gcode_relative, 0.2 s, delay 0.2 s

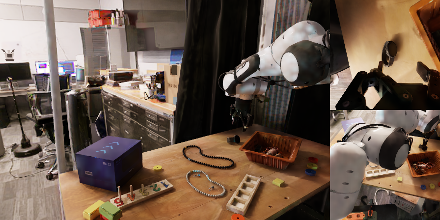R 628 -504 101, 18 -15 -97, -91 36 -22, 65. Camera 128 478 466, 70 -67 -25, -69 -72 -3

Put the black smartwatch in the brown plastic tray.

G91 G1 X0.7 Y-0.3 Z-4.3 A-0.2 B0.3 C0.1 S64.7
